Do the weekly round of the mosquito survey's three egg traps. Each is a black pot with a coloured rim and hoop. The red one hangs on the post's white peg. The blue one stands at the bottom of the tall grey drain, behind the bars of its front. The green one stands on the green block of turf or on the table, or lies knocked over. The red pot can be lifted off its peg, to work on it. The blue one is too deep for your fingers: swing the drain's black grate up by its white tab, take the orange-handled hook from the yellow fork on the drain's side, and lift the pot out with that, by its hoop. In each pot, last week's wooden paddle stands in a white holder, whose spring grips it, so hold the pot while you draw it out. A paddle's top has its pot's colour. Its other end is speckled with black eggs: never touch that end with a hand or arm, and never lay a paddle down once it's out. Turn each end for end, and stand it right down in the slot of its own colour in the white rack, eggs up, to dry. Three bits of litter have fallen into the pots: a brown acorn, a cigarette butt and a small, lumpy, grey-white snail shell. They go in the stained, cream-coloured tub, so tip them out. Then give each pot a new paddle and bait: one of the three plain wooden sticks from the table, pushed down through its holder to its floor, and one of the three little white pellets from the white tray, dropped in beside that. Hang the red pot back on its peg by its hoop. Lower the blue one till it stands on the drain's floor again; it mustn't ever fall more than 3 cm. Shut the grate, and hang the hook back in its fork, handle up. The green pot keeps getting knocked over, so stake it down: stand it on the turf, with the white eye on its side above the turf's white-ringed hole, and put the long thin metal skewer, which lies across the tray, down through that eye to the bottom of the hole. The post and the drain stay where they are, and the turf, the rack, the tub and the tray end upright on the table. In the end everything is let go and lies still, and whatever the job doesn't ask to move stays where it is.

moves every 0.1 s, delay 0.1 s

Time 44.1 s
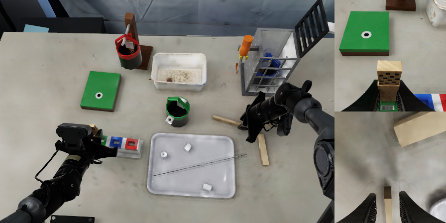C564 R556712337470595509468499405024 L448688327512558581599501485017

R495507502 L499505496
R496503501 L499505496
R497500501 L499505496
R498499501 L499505497
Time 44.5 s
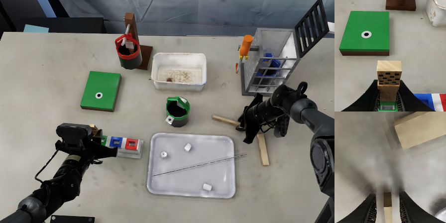C564 R555714337470595510468499405024 L448688327512558581599501485017

R498499501501500501476 L499505497
R498499501501500501476 L499504497
R498499500501500501490 L499504496
R498499500500500501494 L499504497
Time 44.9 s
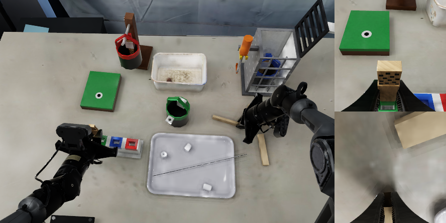C564 R555714337469595510468500405007 L448688327512558581599501485017

R498499500500500501494 L499504497
R498499500500500501494 L499504496
R498499500 L499504496
L499504497
L499504497
L499504496
L499504497
L499504497
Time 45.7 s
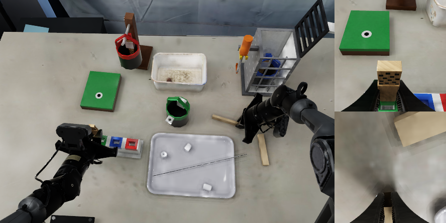C564 R554714337469594510467499405007 L448688327512558581599501485017

L499504496
L499504496
L499504496
L499504497
L499504497
L500503497
L499503497
L499503497
L500503497
L499503498
L500503498
L500502498
L499502498
L499502498
L500502498
L500502498
L499502498
L500502498
L500503498
L500503498
R499487500501499500494 L500505498
R498474499 L500507498
R491471497503495498494 L500509498
